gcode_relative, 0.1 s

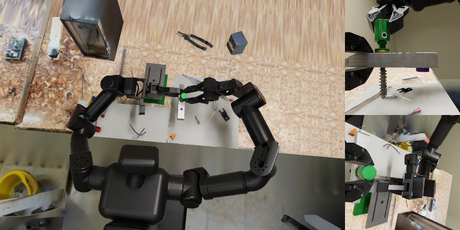R 418 -154 264, -5 81 -59, 98 14 10, 29. L 454 -129 199, 7 -99 -13, 6 14 -99, 26. Camera -20 -146 1445, 28 3 -96, 13 -99 0

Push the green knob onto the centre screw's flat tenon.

T1 G91 G1 X0.1 Y0.2 Z-1.1 A0.0 B0.0 C0.0 S0.0
T2 G91 G1 X0.0 Y0.0 Z0.0 A0.0 B0.0 C0.0 S0.0
